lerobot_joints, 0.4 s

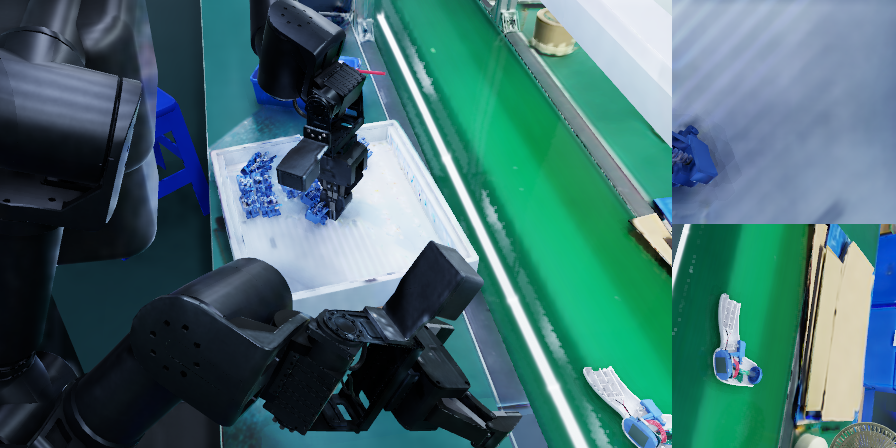R joints 21 -8 -24 -153 13 71 50, 367 -325 206, 81 22 -54, 27 -96 1, 107. L joints -62 49 -104 -131 -25 49 -72, 293 131 48, 0 0 -100, -78 63 0, 0. Camera 161 -708 780, 11 73 -67, 99 -16 -1
{"right_j1.pos": 20.9, "right_j2.pos": -8.4, "right_j3.pos": -23.5, "right_j4.pos": -152.9, "right_j5.pos": 13.5, "right_j6.pos": 70.6, "right_j7.pos": 49.9, "right_grip.pos": 100, "left_j1.pos": -61.8, "left_j2.pos": 48.6, "left_j3.pos": -104.3, "left_j4.pos": -131.0, "left_j5.pos": -25.3, "left_j6.pos": 49.4, "left_j7.pos": -71.7, "left_grip.pos": 0}

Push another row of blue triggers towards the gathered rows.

{"right_j1.pos": 20.9, "right_j2.pos": -8.4, "right_j3.pos": -23.5, "right_j4.pos": -152.9, "right_j5.pos": 13.5, "right_j6.pos": 70.6, "right_j7.pos": 49.9, "right_grip.pos": 100, "left_j1.pos": -62.2, "left_j2.pos": 50.5, "left_j3.pos": -104.7, "left_j4.pos": -133.6, "left_j5.pos": -26.0, "left_j6.pos": 50.1, "left_j7.pos": -72.5, "left_grip.pos": 0}
